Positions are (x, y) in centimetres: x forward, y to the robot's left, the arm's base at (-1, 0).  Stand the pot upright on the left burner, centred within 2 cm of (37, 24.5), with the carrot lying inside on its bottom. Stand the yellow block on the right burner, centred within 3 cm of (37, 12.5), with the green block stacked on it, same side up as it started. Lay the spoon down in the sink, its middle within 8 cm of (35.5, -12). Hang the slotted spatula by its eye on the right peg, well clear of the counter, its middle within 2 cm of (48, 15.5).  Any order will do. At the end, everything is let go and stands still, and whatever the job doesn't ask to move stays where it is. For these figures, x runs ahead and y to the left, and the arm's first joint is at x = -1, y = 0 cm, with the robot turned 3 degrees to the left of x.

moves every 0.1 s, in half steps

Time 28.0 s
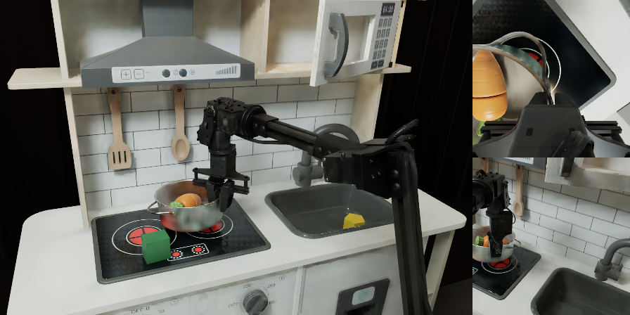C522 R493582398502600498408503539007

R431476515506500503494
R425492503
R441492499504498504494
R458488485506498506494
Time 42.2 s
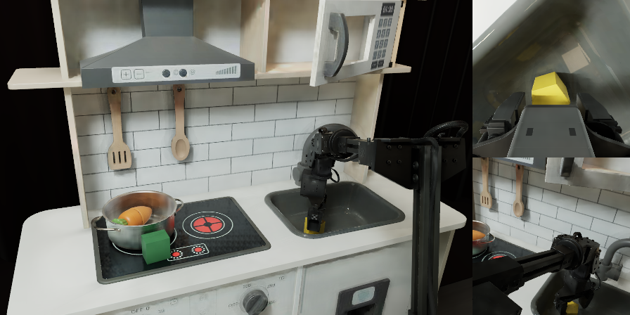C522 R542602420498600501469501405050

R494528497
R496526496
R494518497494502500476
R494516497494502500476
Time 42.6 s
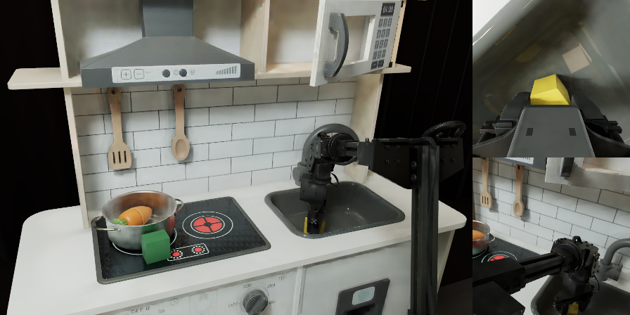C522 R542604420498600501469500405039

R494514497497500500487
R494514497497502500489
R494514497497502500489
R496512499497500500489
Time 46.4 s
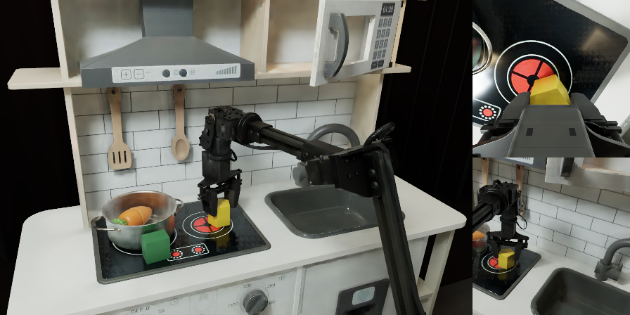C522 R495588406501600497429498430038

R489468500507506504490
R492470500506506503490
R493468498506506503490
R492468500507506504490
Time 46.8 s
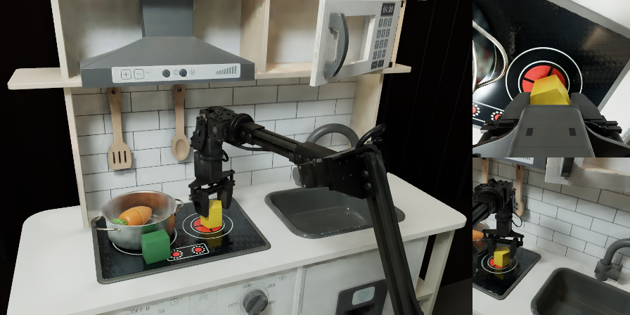C522 R491588405501600497427499432038

R493468501507506504490
R499468501506504506490
R506468503504502504490
R507468504506502503490
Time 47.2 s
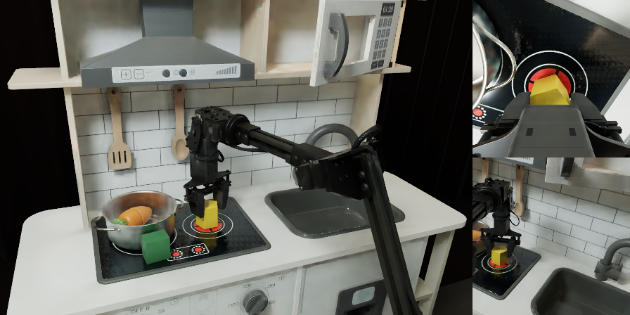C522 R490588405501600497426499433038

R507468504507504504490
R507468504506504506490
R508468506507502504490
R507476504506502503490
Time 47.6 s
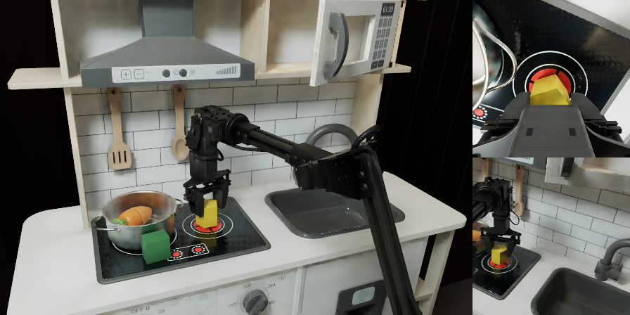C522 R490588405501600497426499433038

R506480503
R504484501
R503492500
hold
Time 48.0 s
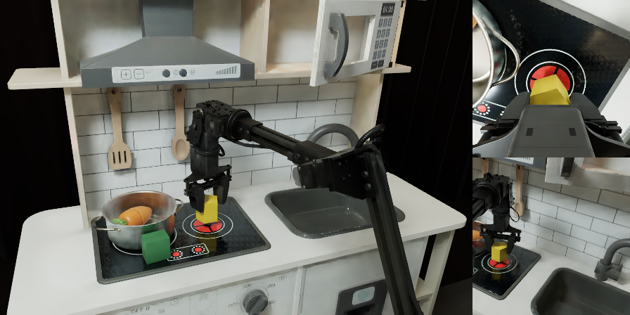C522 R490586405500600499426499433038

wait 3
R500510500
R500516500
R500518500
R499516501
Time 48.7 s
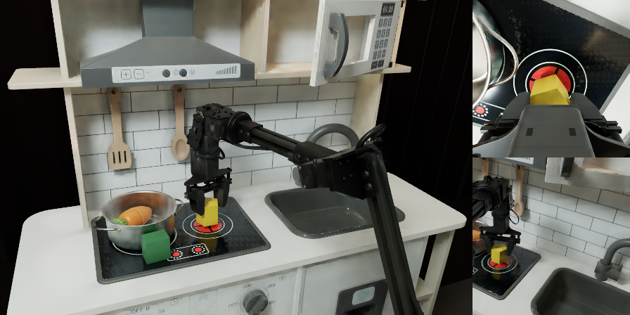C522 R490587405500600499426499433038

R499514501
R499518501
R500520500
R500516500
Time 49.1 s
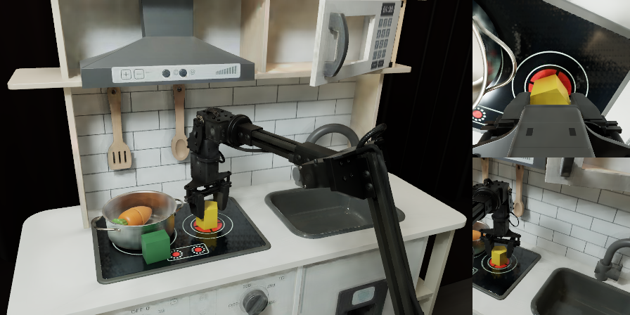C522 R490589405499600499426499433038

R500512500500500500514
R500512500500500500514
R500510500499500499510
R500506500
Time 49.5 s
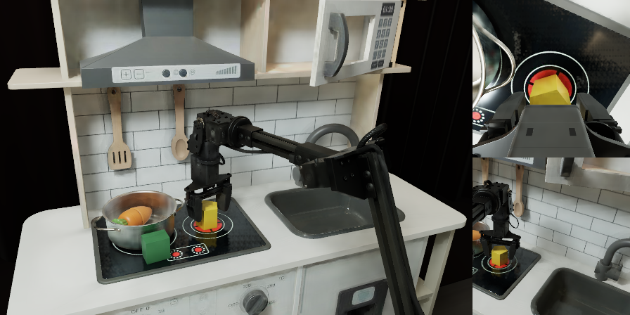C522 R490590405499600499426499433050

R500506500
R500506500
R499506499
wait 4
R499470499
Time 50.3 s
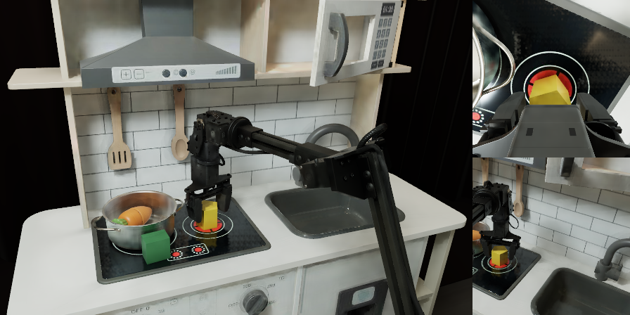C522 R490589404499600499426499433050

R499440499
R487430484501504501500
R476436470503508503500
R465460453501510501500
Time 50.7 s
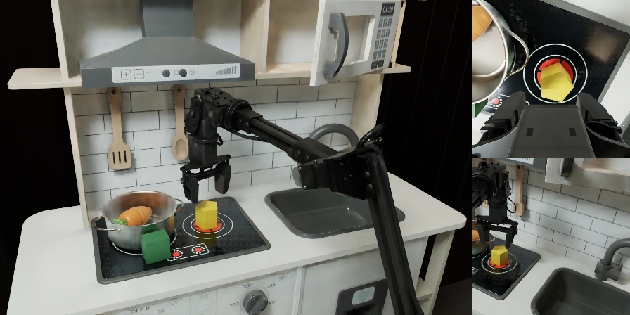C522 R488579402499600500421499438050

R456474437500510500500
R469486454
R467492454501504501500
R460496450501512501500
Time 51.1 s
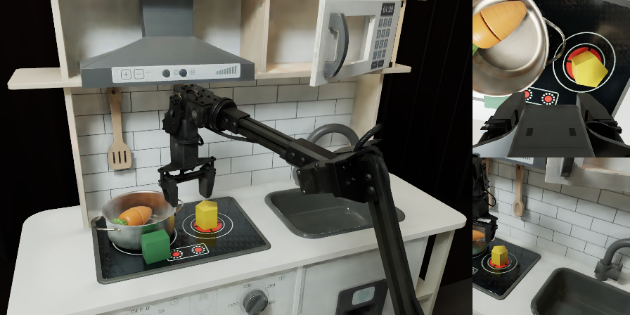C522 R481577393499600500416499445050

R458496446501508501500
R469496460
R478504471500502500500
R479508473500506500500
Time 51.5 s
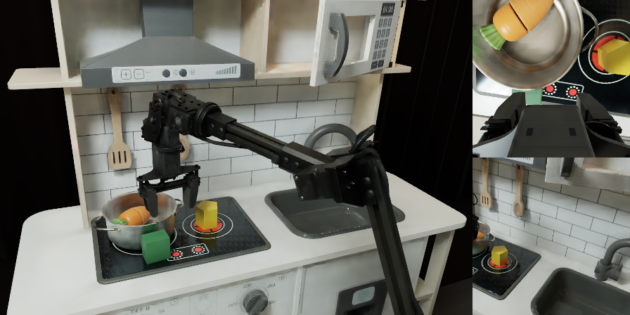C522 R475578386499600500414499449050

R481510474500504500500
R481510474
R485510479499502499500
R486508483
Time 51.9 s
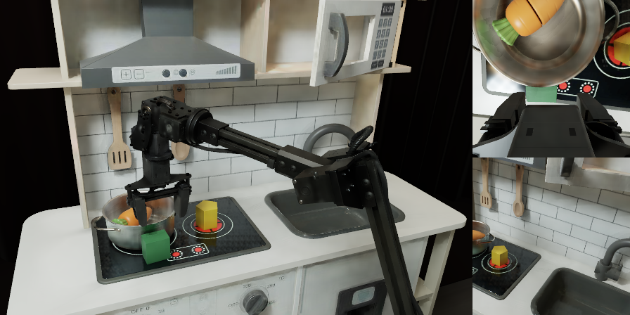C522 R472579382499600500412499452050

R490504487
R494508491
R494512491501502501500
R494514489
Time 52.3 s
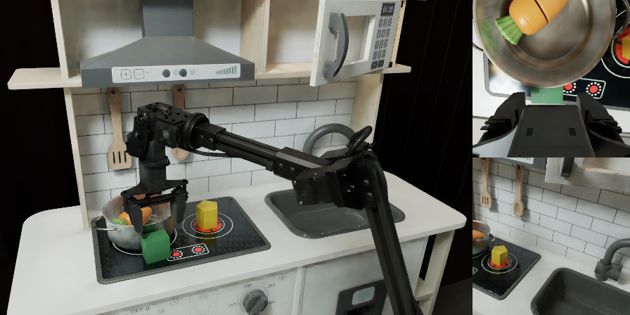C522 R471582381499600500412499453050

R494510489
R496502493
R499498496
hold
hold
hold
R500496497
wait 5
R500512500
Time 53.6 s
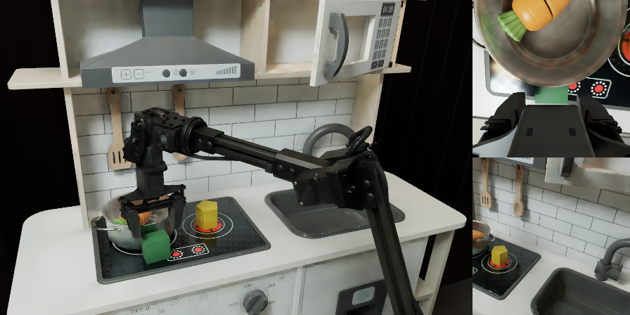C522 R471583379499600500412499453050

R500522500
R501524499
R501514499
R501510501
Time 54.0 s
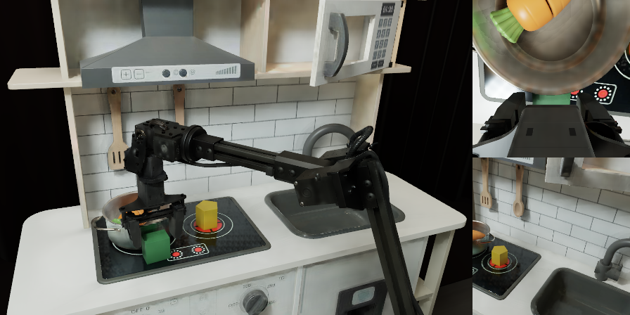C522 R471587379499600500412499453050

R501512501
R503516500
R503514503501500501500
R503514503
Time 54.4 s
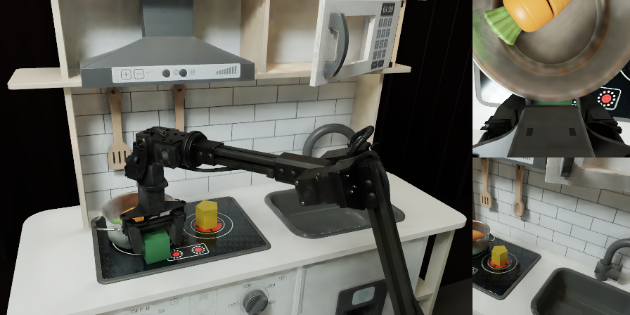C522 R471590379499600501412499452050

R503508503
R503502503501500499476
R501500501501500499476
R503500503501500499487
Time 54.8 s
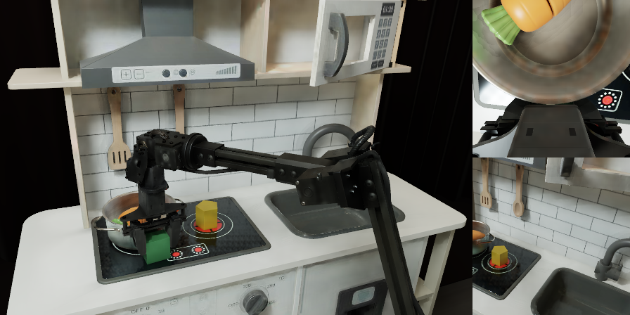C522 R471590379499600501412499452037

R503500503501500499490
R501500501500500500490
R501500501500500500490
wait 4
R506470492
R513440482
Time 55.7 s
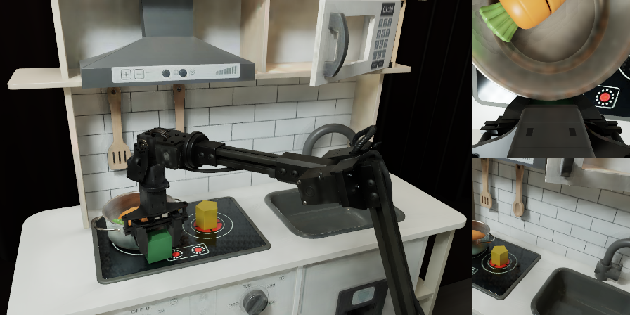C522 R472588379500600500412500453037

R530438493500500500490
R544448508
R556468529
R562478543
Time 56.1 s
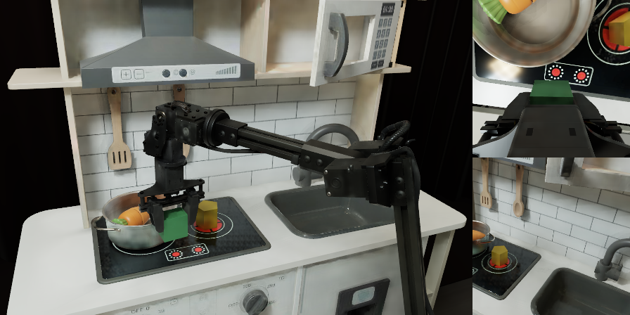C522 R478580379498600501413499451037

R550488540
R539490549
R536492560
R533494565497502497490
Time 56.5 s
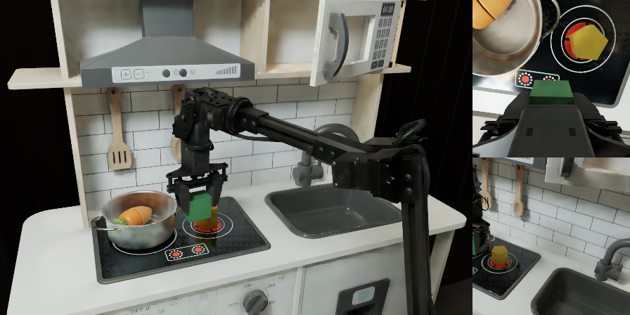C522 R487576389497600502413499451037

R523500544496504496490
R511508537
R502504537
R502502537
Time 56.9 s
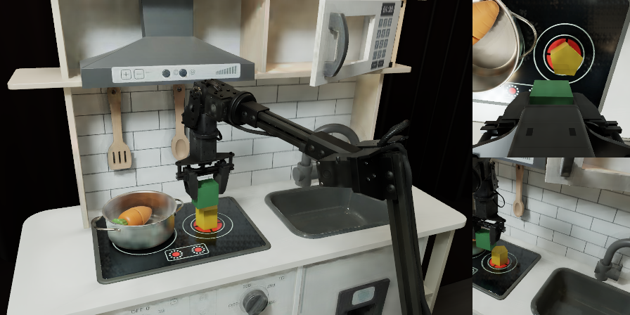C522 R489575396498600501412499453037

R504506533
R504508527
R504506524
R503506520
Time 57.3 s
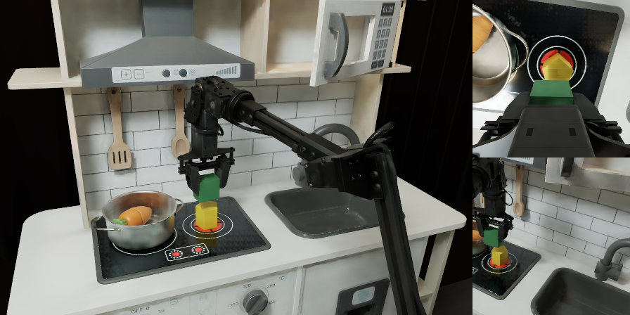C522 R489575401498600501412499453037

R503506520
R503506520
R503506517
R503506511
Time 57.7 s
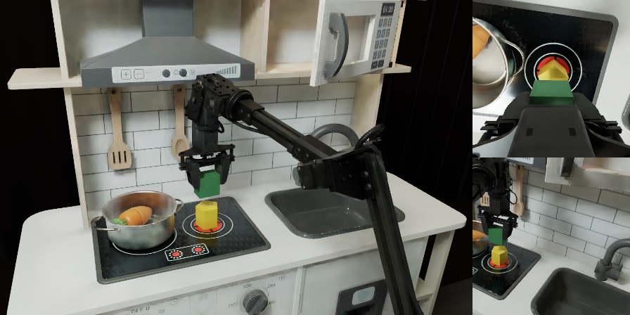C522 R489574403498600501412499453037

R503506506
R503506506
R504504504
R504506504
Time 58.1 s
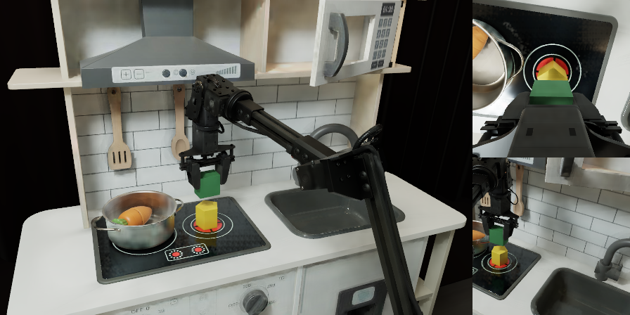C522 R489575404499600501412499453037

R501504504
hold
hold
hold
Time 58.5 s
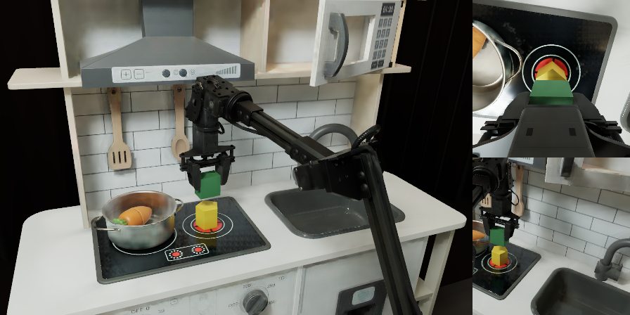C522 R489575404499600500412500453037

hold
R499506499501500501490
R500514500503500503490
R500508500
R501504499
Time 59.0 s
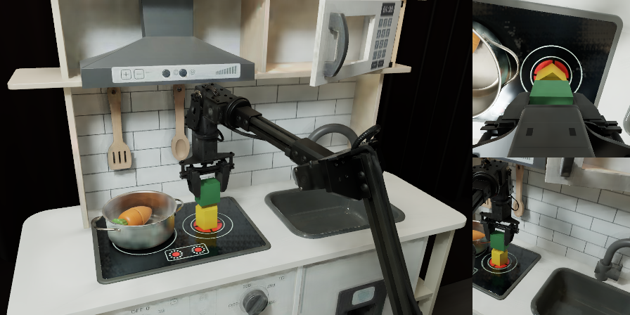C522 R489579404500600499412500452037

R499504499
R500506497
R500502497
R500496500503500503514
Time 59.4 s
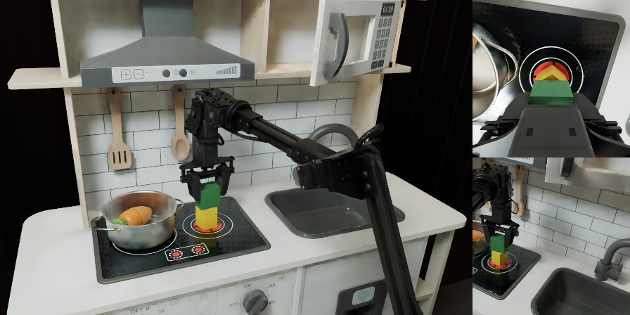C522 R489580404500600500412500452039

R500494500503500503514
R500496500503500503510
R500496500
R499494499
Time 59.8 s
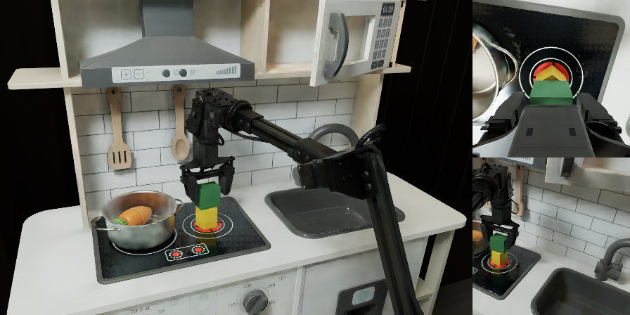C522 R489580404499600501412500452050

R500494500
hold
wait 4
R496472496504500501500
R493440493510500504500
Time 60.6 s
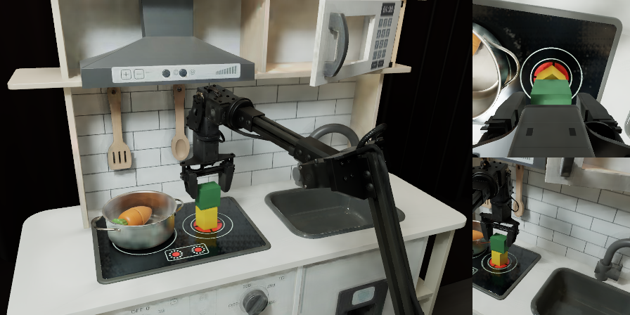C522 R489577405498600503412499453050

R490442498524502510483
R491460503534502515483
R490470498535502516491
R492472497535502516500
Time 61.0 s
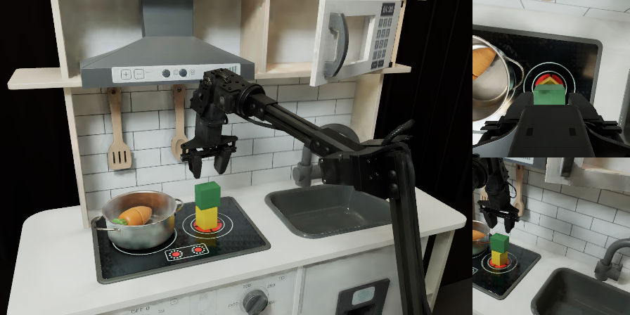C522 R489570406488596525411501454034

R492474497535502516500
R492476497534502517500
R492478497534502517500
R493478496535502516500
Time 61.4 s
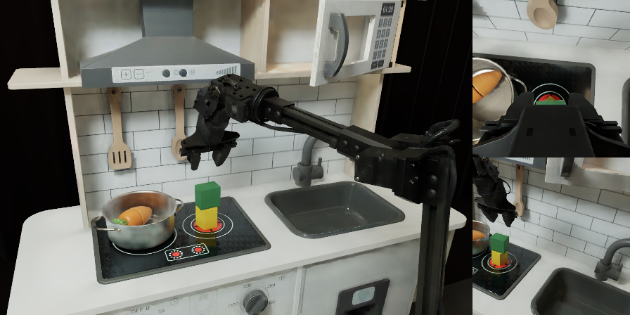C522 R487566408478584549410502456034

R492478494535500516500
R490478496534500517500
R492478497532502516500
R490480496532502516500
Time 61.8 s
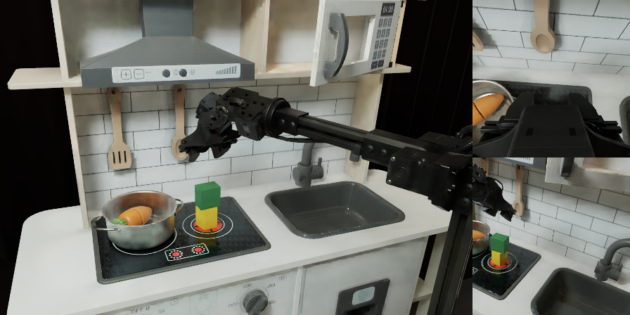C522 R487563409471566569409503459034

R490482496534500517500
R487484496532498516500
R489484497532500516500
R486486497532500516500
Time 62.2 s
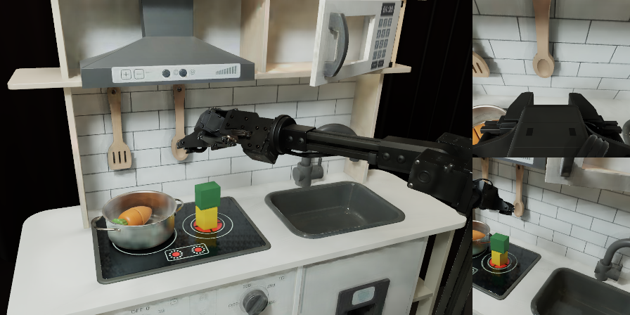C522 R485560410466543584408502461034

R484494498531498515500
R482500501531498512500
R483502503531502512500
R483500505531502512500
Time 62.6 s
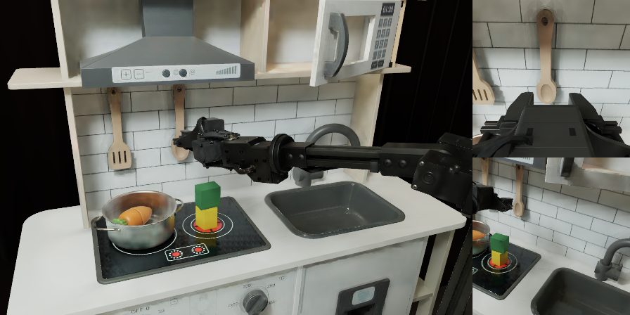C522 R483555411463515592407500462034

R483498517531502512500
R481500529528504512500
R481508538514504506500
R483516539
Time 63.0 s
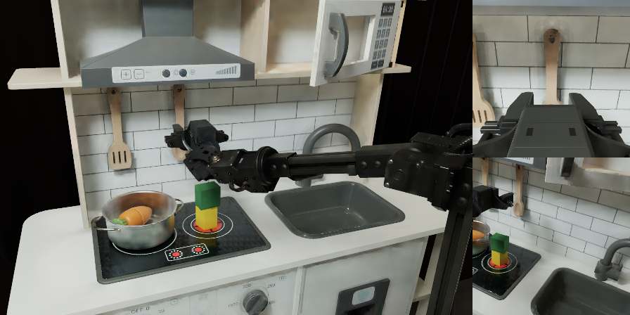C522 R480554415463497593407500463034

R485510537
R487510530499500499500
R487510524
R490510521
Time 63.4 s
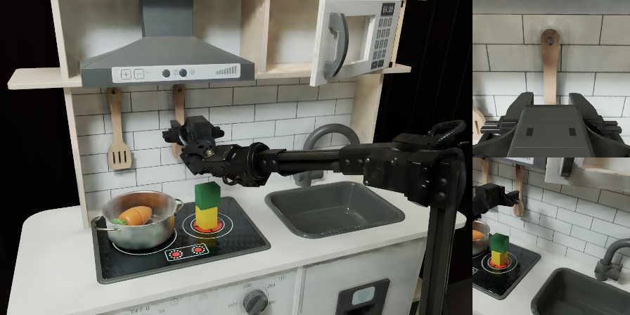C522 R478554420464497593407499463034

R490512518
R490510518
R490508518
R491508517
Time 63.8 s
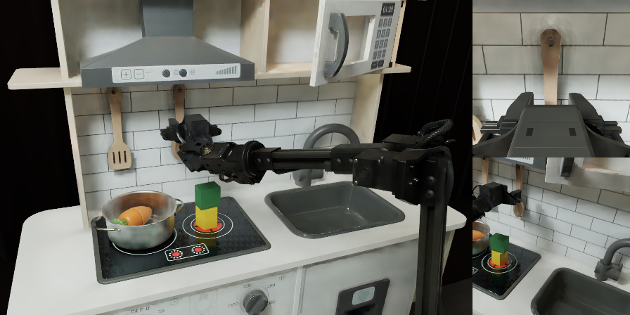C522 R477554422464497593407499463034

R494510511
R496510507
R496506504
R496508504
R496508504
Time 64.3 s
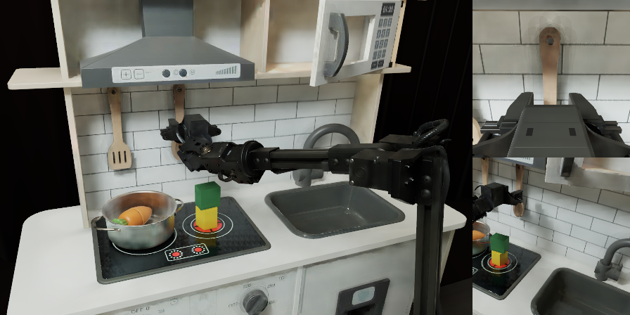C522 R477555423464498593407499464034

R496506504
R497504503
hold
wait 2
R494502511
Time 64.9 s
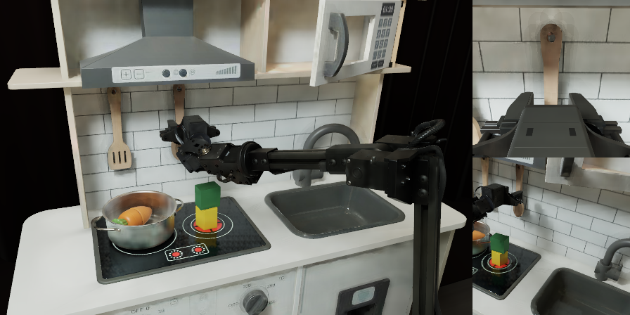C522 R476555424464498593407500464034

R493502521
R494506523497500500500
R497506514
R497502511
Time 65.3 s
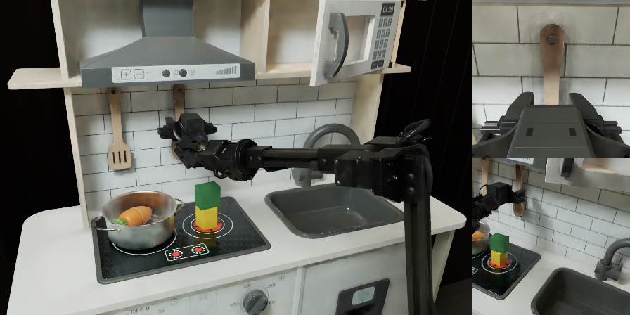C522 R475555427463498593407500463034

R496502513
R497504514
R497504514
R496504516
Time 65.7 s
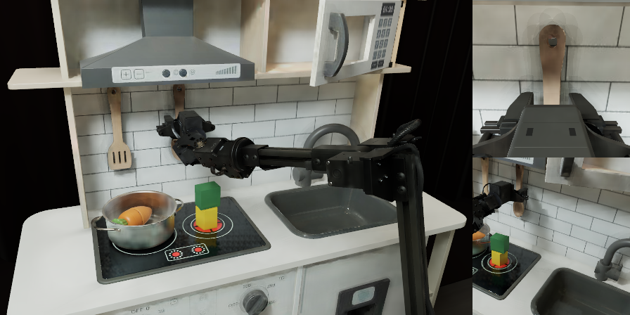C522 R474555430463498593407500463034

R496504510
R500504503499500499473
R500502500500500500474
R500500500499500501486
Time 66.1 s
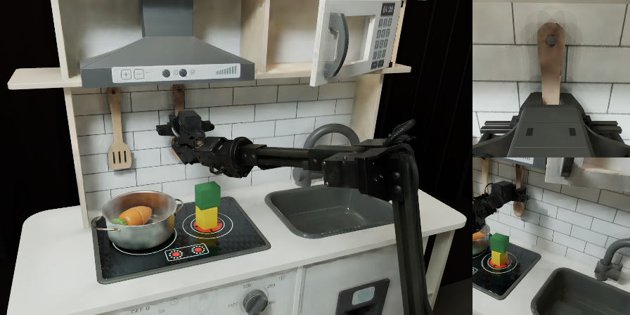C522 R473556431463498593407500463016

R500502500499500501492
R499502499499500501492
R500502500499500501492
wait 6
R502494490
R503484480503500500490
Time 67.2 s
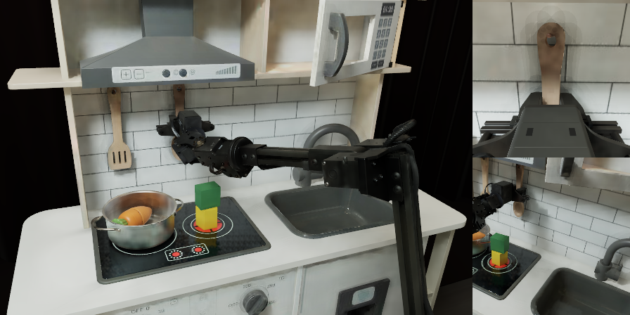C522 R474556431463498593407500463016

R507480470
R510486465
R513486462
R515486461
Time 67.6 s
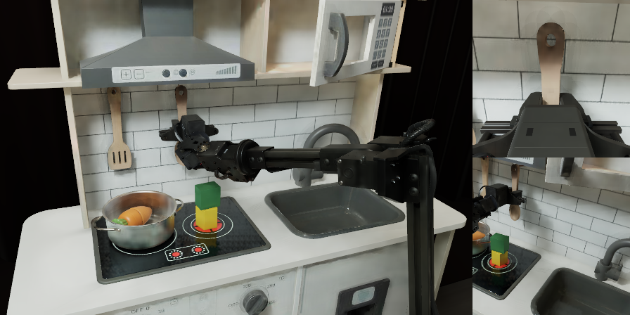C522 R476557426463500593407502463015

R522490465497502506490
R532492469493506507490
R548502486482512507490
R558510502473516507490
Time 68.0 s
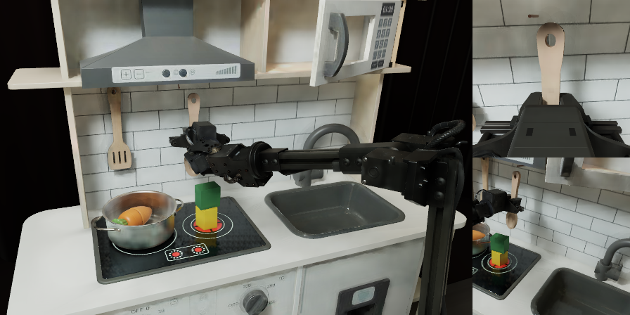C522 R482560421468510594405495469015

R561510508472518508490
R561512508472518508490
R561508508474520508490
R559504506474520508490
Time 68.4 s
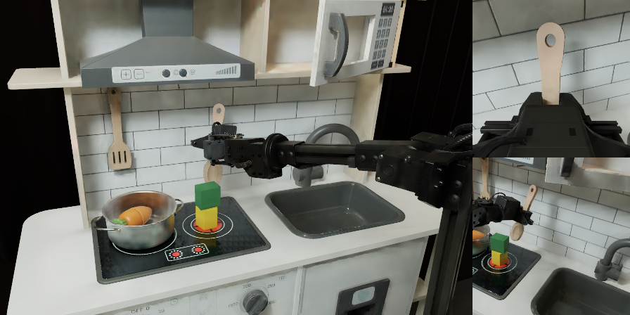C522 R492565423478531592403484482015

R559508506473520507490
R559510506473520507490
R556510506473520507490
R555508505473520507490
